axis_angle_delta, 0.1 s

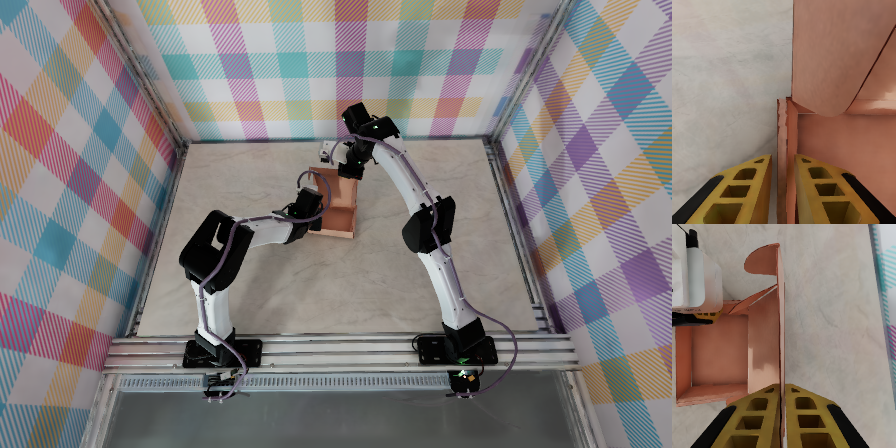R 479 -18 169, 24 37 -90, 97 -15 20, 1. L 414 90 37, 66 -8 -75, -14 -99 -2, 15. Camera -162 0 963, 50 0 -86, -1 -100 -1

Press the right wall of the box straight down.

right position: 0.0 0.0 0.0; rotation: -0.66 -0.68 0.32 0.1; gripper: 0.0
left position: -0.1 -0.3 -0.4; rotation: -0.07 0.94 -0.33 1.2; gripper: 1.5
